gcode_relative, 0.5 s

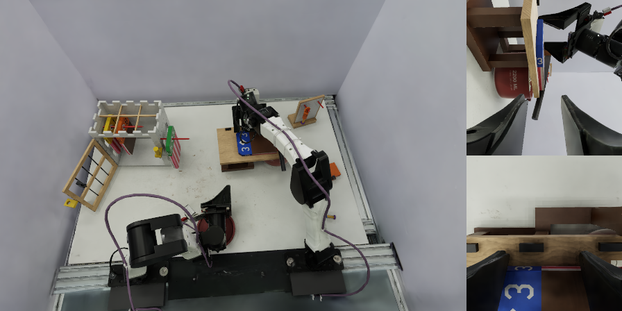R 509 -118 147, 64 3 -76, 4 -100 0, 73. L 237 -12 144, 100 -1 0, 0 0 100, 34. Camera -99 -21 995, 49 -3 -87, -7 -100 -1

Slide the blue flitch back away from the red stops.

T1 G91 G1 X-41.1 Y1.1 Z-1.5 A-0.3 B0.7 C0.2 S74.4
T2 G91 G1 X0.0 Y0.0 Z0.0 A0.0 B0.0 C0.0 S34.2
